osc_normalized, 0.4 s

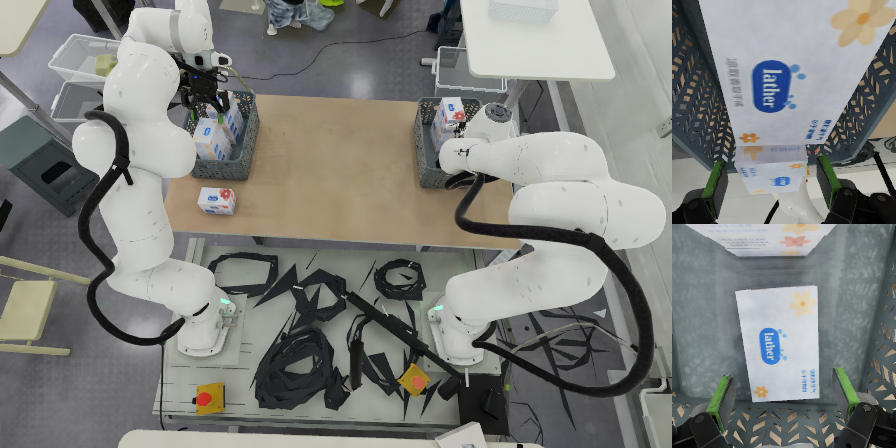R 470 -404 38, 15 2 -99, 15 -99 0, 82. L 534 415 175, -49 6 -87, -13 -99 0, 76. Camera -221 -24 1069, 42 2 -91, 4 -100 0

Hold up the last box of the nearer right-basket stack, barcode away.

[0.006, -0.001, -0.078, 0.000, -0.012, 0.000, -0.99, -0.001, -0.001, 0.094, 0.000, 0.000, 0.000, -0.99]
